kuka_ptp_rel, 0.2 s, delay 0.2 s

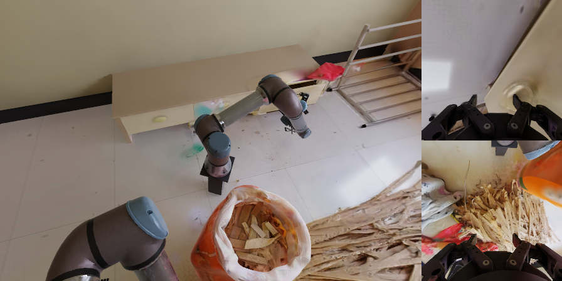R joints 45 -126 110 -95 -69 -42, 381 -444 731, 49 1 -87, -3 100 -1, 88. L joints 134 -18 73 -191 -65 9, 454 1171 187, 18 76 -63, -76 51 40, 87. Camera 139 -183 1349, -18 56 -81, 95 30 0

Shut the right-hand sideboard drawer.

R: GRIP(87.6)
L: PTP_REL {A1 0.55, A2 0.28, A3 -0.68, A4 0.24, A5 -0.39, A6 0.41}
L: GRIP(87.3)
